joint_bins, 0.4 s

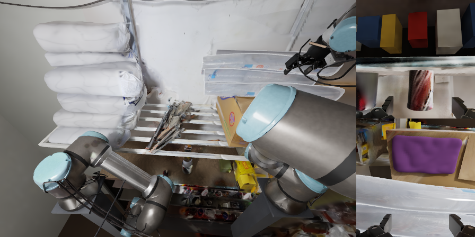R joints 44 -127 111 -96 -70 -42, 374 -526 982, 48 -1 -88, 1 100 -1, 87. L joints -15 38 82 -195 -12 -106, 323 144 52, 96 -21 -20, 21 98 0, 88. Camera -254 2 1236, 76 2 -65, 2 -100 -1

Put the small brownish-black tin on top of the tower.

128 128 128 128 128 128 254 145 146 90 68 129 209 255
